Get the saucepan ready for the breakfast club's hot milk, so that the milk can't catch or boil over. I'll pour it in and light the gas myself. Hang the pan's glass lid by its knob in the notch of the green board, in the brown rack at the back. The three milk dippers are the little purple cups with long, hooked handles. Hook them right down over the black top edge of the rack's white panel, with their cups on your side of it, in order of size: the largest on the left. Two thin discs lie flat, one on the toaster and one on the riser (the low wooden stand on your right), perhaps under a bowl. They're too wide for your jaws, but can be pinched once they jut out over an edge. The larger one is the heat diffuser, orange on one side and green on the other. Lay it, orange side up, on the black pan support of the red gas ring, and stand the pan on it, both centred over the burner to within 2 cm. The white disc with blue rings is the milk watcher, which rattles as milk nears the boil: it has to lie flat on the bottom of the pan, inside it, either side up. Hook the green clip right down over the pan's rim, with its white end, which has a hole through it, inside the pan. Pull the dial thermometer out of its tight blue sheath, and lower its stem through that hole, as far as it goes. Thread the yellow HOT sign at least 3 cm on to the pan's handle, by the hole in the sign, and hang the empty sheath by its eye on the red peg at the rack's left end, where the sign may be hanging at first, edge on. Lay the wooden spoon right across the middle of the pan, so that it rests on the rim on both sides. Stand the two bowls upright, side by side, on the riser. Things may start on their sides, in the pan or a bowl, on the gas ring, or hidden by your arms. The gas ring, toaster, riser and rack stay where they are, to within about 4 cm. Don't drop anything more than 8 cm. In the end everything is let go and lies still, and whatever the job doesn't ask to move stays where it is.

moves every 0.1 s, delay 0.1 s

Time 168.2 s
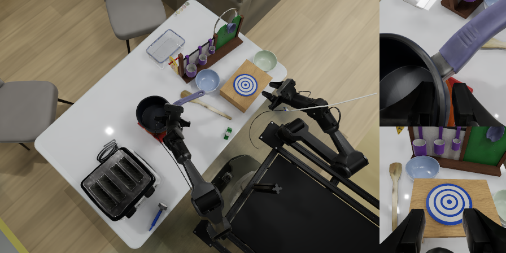C576 R587730351444559558568493573016 L481749327492574567596524486037

R508520531485510486484 L496488487500500502508
R509521531484510486500 L495481481
R510522530483511486500 L496474479
R511523532482511486500 L496471477501499502500
R511525532482511487500 L497471476
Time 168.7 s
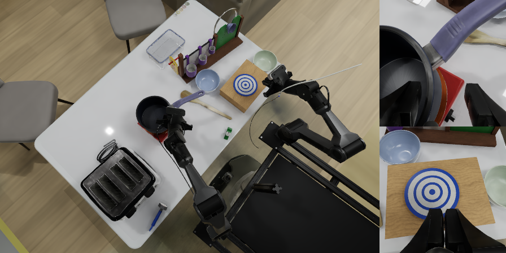C576 R588737363461578549575496566000 L483746321493575566596522485045

R511526532482511488500 L498473473501498501500
R511527531483511489500 L498476470501496501500
R510520522487508491500 L496482475500496501500
R511521520488508492500 L494486471500494500500
R511523520487508492500 L492489465499491499500
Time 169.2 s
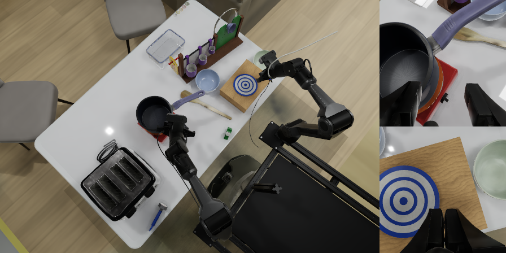C576 R590749379479593531584501554000 L485736310492574567597520490045

R512523520487508492500 L492491463499490499500
R511514510491505494500 L491493460499488498500
R510504499495502496500 L490497458499487498500
R509497492498501497500 L488500455498485497500
R508494490499500497500 L488502470498489499500
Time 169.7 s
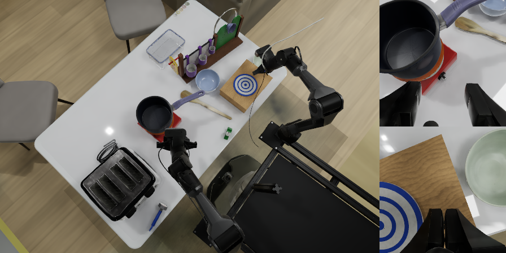C576 R591757386485596523588502548000 L485732295486575565599515504045

R508494489499500497500 L488504470498488499500
R508494489499499497500 L488506466498486499500
R507494491 L488507461499485498500
R504496494 L485506459499483499500
R503499496 L484507458500482500500
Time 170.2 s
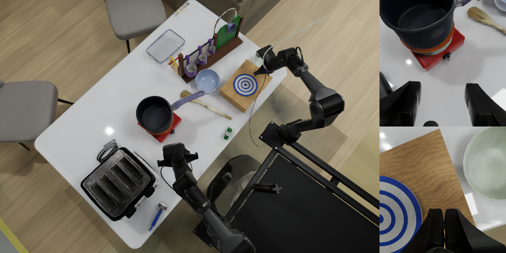C576 R592755385487597522588501548000 L485732280478576562597510522045

R501501498 L484508462499483501500
R501501498 L484508461500483501500
L483507460500482502500
L483507465500483502500
L483507464500482503500
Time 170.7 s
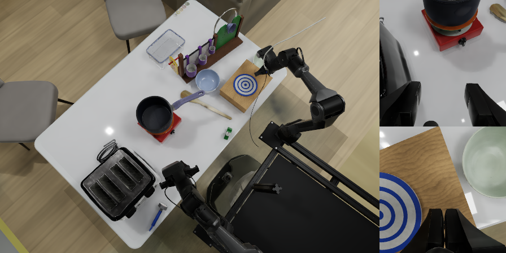C576 R593755384487597522588501548000 L484732262465574557588506546045

L483508461501481504500
L483508467500484504500
L484504466501484506500
L486501463502483508500
L486500467501484507500
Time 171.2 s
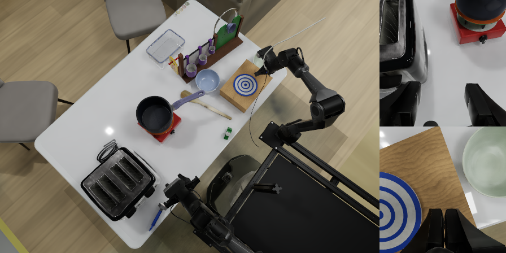C576 R593755384487597522588501548000 L484733247450569552575505566045

L487499467501484508500
L487499469501485508500
L487499470501485509500
L485500479499489507500
L485500483498491506500
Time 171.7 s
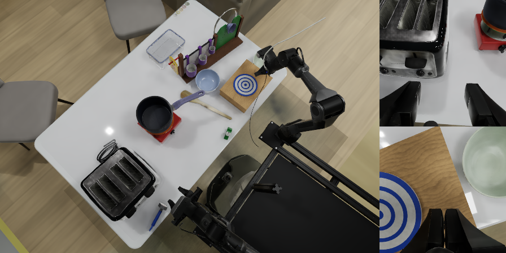C576 R593755384487597522588501548000 L486732236436562546562505579045

L486498485498492507500
L486499485498492506500
L484499489497494505500
L484499492496495505500
L485499493495496505500
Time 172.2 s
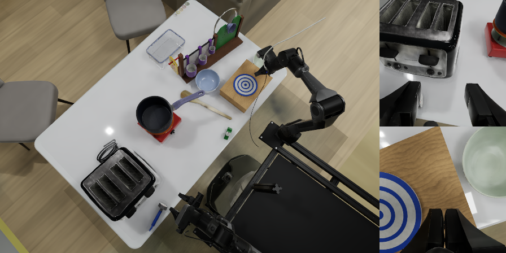C576 R593755384487597522588501548000 L487731230429556542553504584045

L486499493496496505500
L486499492496496505500
L486499492496495505500
L485499494495496505500
L484498496494497504500
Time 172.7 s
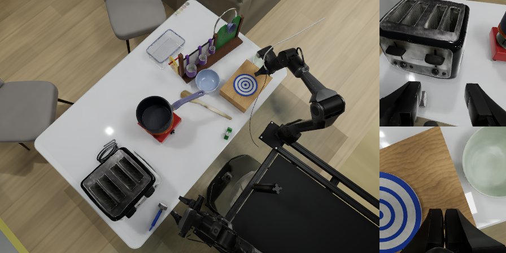C576 R593755384487597522588501548000 L487731227425553540549503587045

L484498499494499503500
L484499501494499503500
L484499501494500503500
L484499501493500503500
L486500501494500502500
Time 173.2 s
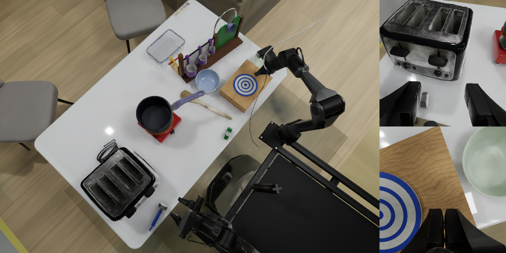C576 R593755384487597522588501548000 L486730226423551538547505588045

L490501501495500501500
L494500500
L497499500
hold
hold
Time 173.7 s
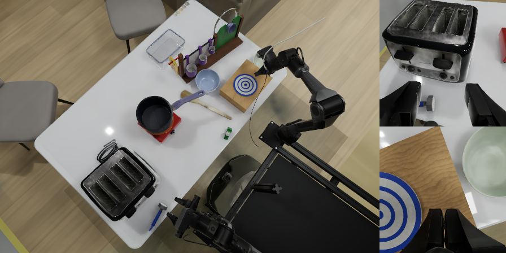C576 R593755384487597522588501548000 L483731226423553536547509588045

hold
hold
hold
hold
hold
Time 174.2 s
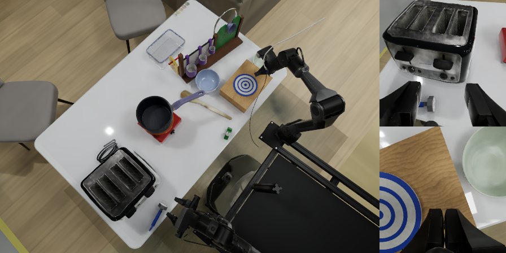C576 R593755384487597522588501548000 L483731226423552536547509588045

hold
R497511499
R495521497
R494524497
R494521500
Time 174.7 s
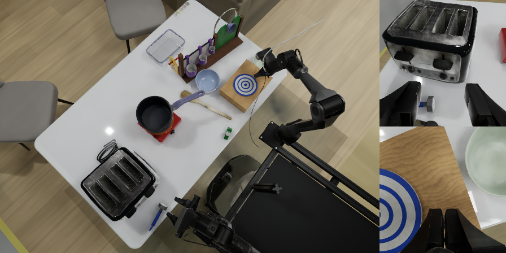C576 R593759382488597521588501548000 L483731226423552536547509588045

R495518502
R495517503
R496512503
R497507503
R498503503
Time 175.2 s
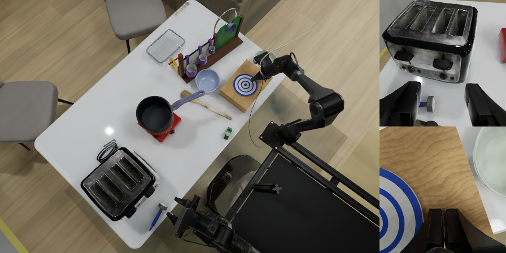C576 R591765382487597521588501548000 L483731226423552536547509588045

R498503502
R495502499
R490502496
R486502493
R482502489
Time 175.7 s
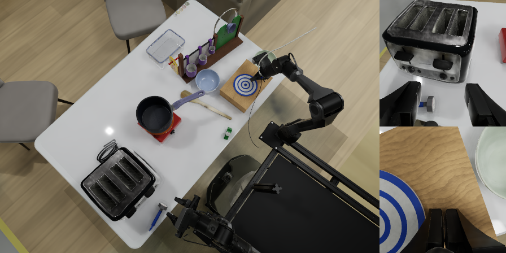C576 R590765382488597523588500548000 L483731226423552536547509588045

R481502487
R480502486
R480502486
R480502486
R481502486
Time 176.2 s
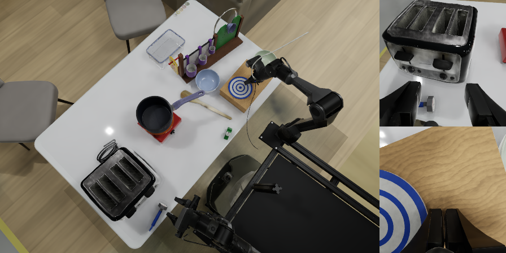C576 R582765377488597523588500548000 L483731226423552536547509588045

R483501487
R486501490
R489501491
R491501493
R491501493
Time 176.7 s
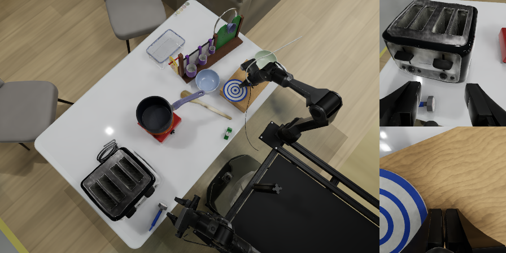C576 R575765373488596523588500548000 L483731226423552536547509588045

R492501494
R492501494
R495501495
R497501496
R499502497
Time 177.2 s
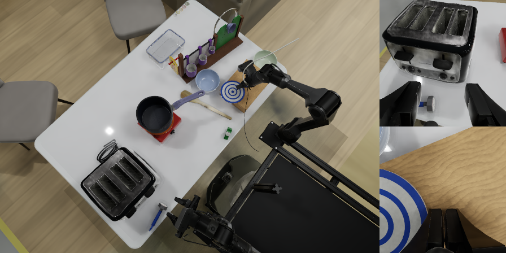C576 R572765372487596524588500548000 L483731226423552536547509588045

R499502497498500499500
R499502498
R499502498
R499502498
R499502498
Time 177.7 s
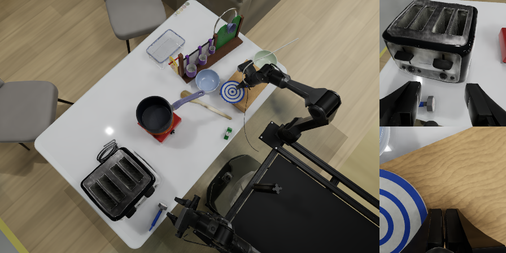C576 R572765372488596523588500548000 L483731226423552536547509588045

R499502498
R499502498
R500502498
R500502498
R500502498
R500502498
R503492500 L500502512497506501500
R506482503 L499505524494513501500
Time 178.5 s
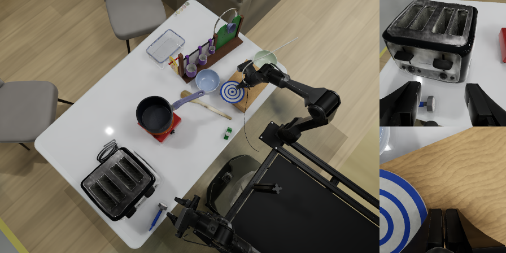C576 R572765372488597523588500548000 L484731227423553537548510587045

R509474500500499500500 L499507534492518503505
R511466498501498502500 L499507538492520505500
R514460490507495505500 L502506541492521506500
R516457483511491509500 L503507539492521507500
R513468486510493507500 L502506527494515505500
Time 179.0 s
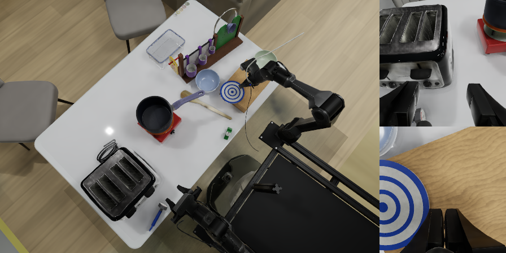C576 R575756369486596522586501551000 L484733240432554549567520572049

R512473485512492508500 L503505527494516506500
R511474485514491509500 L505506532494518506500
R510472484518490512500 L508507539493520508500
R507470485520489513500 L509506540494521509500
R507470485521490514500 L510504540495520511500
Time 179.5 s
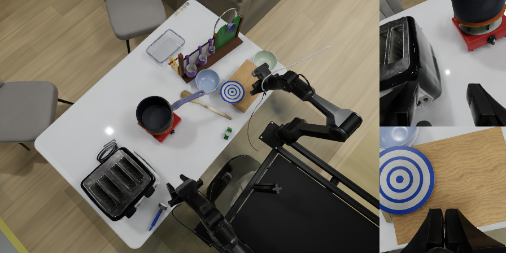C576 R580746361472590534579501561000 L485737252441555559580533550049

R507469485522490514500 L510502539495521512500
R507468485523491515500 L512502539496520512500
R507468486523492515500 L512501538496521513500
R508468486523492516500 L513498539498520513500
R508467485524493516500 L514496539498520515500
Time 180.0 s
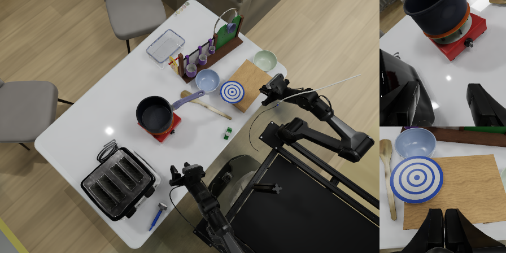C576 R586736351450570551569496572000 L490742269453555569584551517049

R504474493518495512500 L516495539500520514500
R500481501511499508500 L516494538501520514500
R497487508506500505500 L517493538502520515500
R496488509505501504500 L518492537502520515500
R496489509504501504500 L519491537503519515500
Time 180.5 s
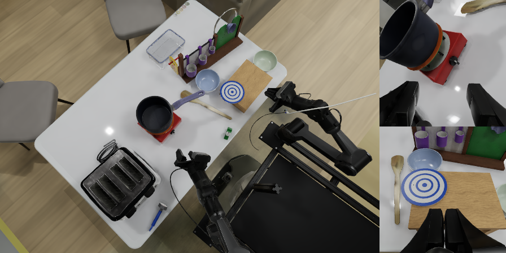C576 R587732347442559556566492575000 L496745284464552578575566491049

R496489508504502504500 L519490536504519515500
R497490508503502504500 L520489535505519516500
R497493506502501503500 L521488535506519516500
R499496504 L522486535507519515500
R499498502 L523485534508519515500
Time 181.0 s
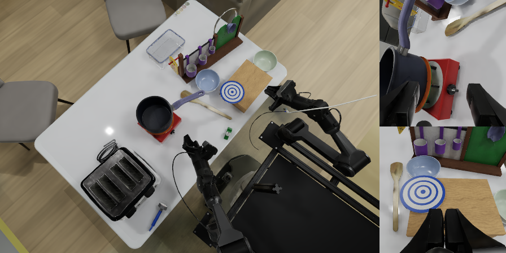C576 R587730349441555559567493574000 L503748297476547585556578472049

R499498501 L524483534510519515500
L524482533511519514500
L525481533512519514500
L526479532513518513500
L528478532514518513500
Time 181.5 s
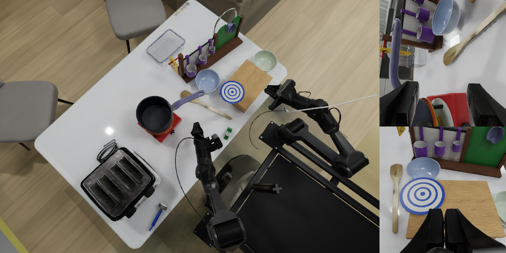C576 R586729349441555559567493574000 L512751312494541591530588463049

L528476531515518512500
L529477531516518511500
L531477530517519510500
L531477528518518509500
L529476524517515507500
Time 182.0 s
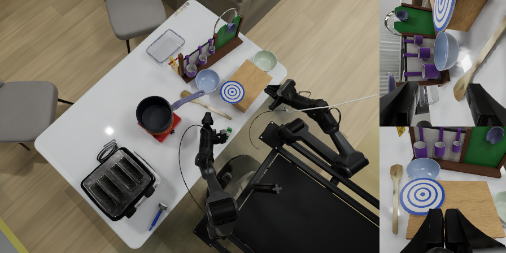C576 R586729349440554559567493574000 L525756326518531593502595468049

L524473519516512505500
L519470515515509502500
L514468511514506500500
L511467509514505499500
L509465507513503499500
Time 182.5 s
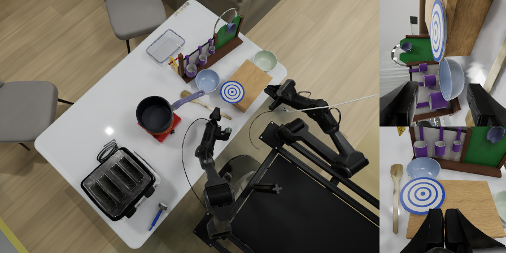C576 R586729349441555559567493574000 L534760332532525591492597477049

L507464507512502499500
L506463506512501499500
L505463506512501498500
L504463506512501498500
L503462505511501498500
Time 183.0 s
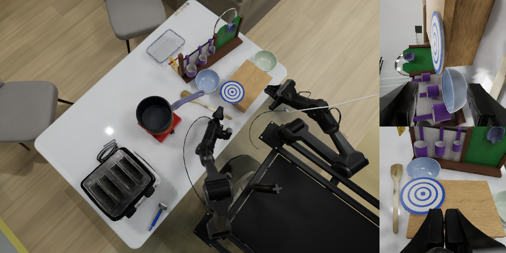C576 R586729349441555559567493574000 L537761334537521590489598481049

L501460504510499498500
L499459502510498497500
L497459502509497497500
L496459502509497497500
L496460502509497497500
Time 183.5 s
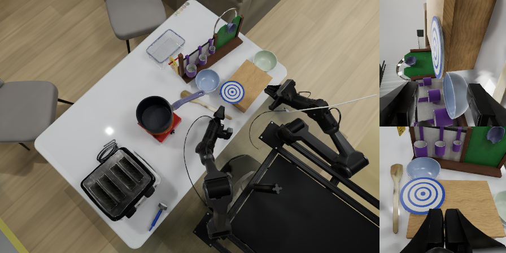C576 R586729349441555559567493574000 L539761335539521590488598483049

L496460501509497497500
L496462501508497497500
L497469501507498497500
L498482500504499498500
L499493500
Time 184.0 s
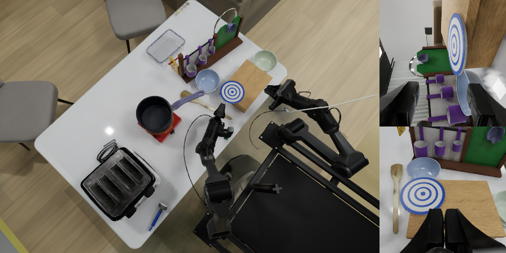C576 R586729349441555559567493574000 L538752336538513592491599490049

hold
hold
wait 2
L504508506499500500500
L509515512497501500500
L515521517496502500500
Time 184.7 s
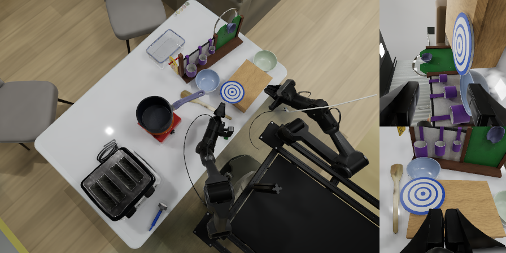C576 R586729349441555559567493574000 L539751337538512592492599491049

L519528519494503501500
L519530519493503501500
L518529518494503501500
L513522512495502501500
L512516512496502501500
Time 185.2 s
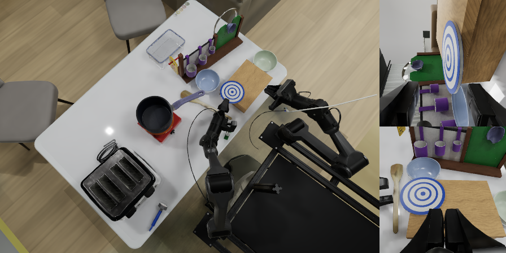C576 R586729349441555559567493574000 L545760344541516590492599486049

L510511513497501501500
L509508510
L508508509
L507507508
L506506509
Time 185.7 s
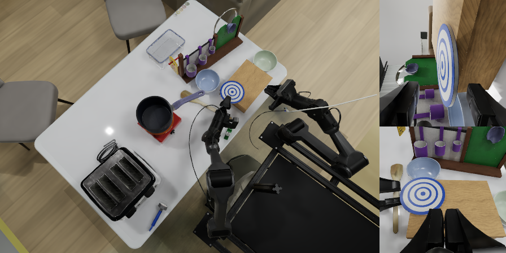C576 R586729349441555559567493574000 L547762348541517589492598484049

L506506508
L505506505
L504506502
L504505500
L503505500
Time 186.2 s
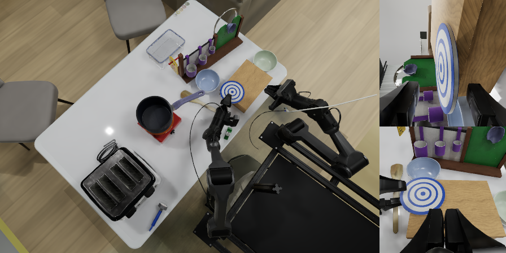C576 R586729349441555559567493574000 L548763351541518589493598484049

L503505499
L503505500
L502504500
L502504499
L502503499
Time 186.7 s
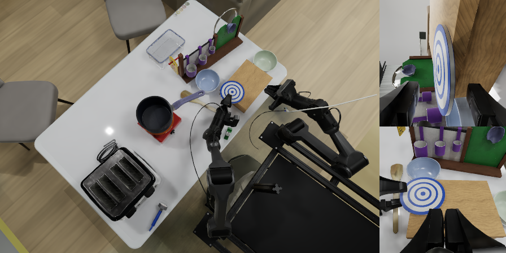C576 R586729349441555559567493574000 L549764351542518589492598483049

L501503499
L501504499
L501504500
L501504500
L501503499
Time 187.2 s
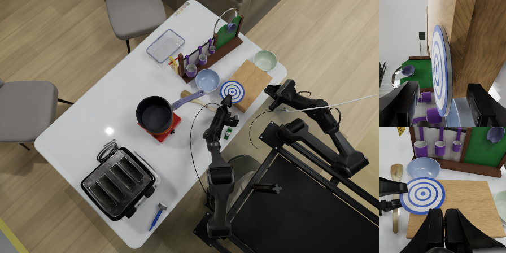C576 R586729349441555559567493574000 L549765351542519589491598483049

L501502499
hold
hold
hold
hold
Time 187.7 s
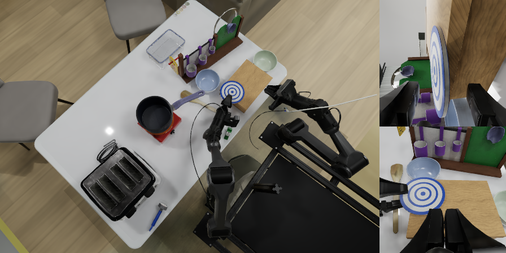C576 R586729349441555559567493574000 L549765351542519589490598483049

hold
L499501500499500500460
L500501500499500500460
L500501500499500499465
L500501500499500499484
L500502500499500500493
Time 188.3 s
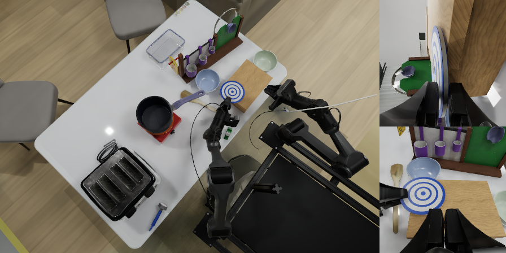C576 R586729349441555559567493574000 L549764351542518589491598484008

L498507499498499501494
L498509499497499501495
L498509499497499501495
L498509499497499501495
L498509499497499501495
L499508499
L499508499
L498508499
L498508499
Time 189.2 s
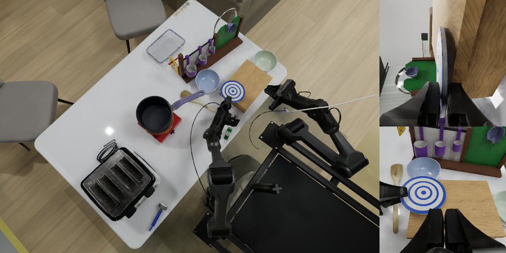C576 R586729349441555559567493574000 L550762351542517589492599485006

L498508499
L498507499
L499495500499500500495
L498482500500499500495
L498473500
L498466500
L494456501503499501496
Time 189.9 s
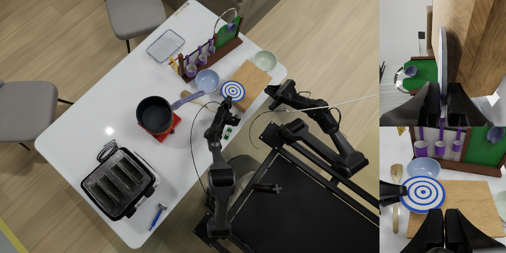C576 R586729349441555559567493574000 L549759351541521589491598481005

L492448502504497502496
L485431503507492504496
L480415504510488506496
L488421505513493503496
L486416504514491502496
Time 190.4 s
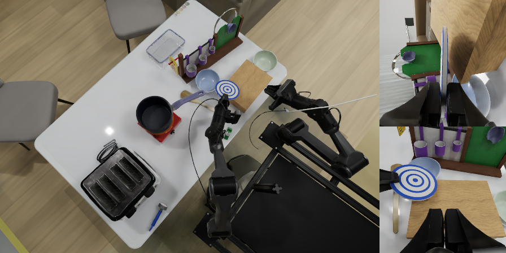C576 R586729349441555559567493574000 L541749351526529592484595474005

L480416503512488502496
L484428502511491502496
L477428500510489500496
L471430499509487498496
L464433498507484497496
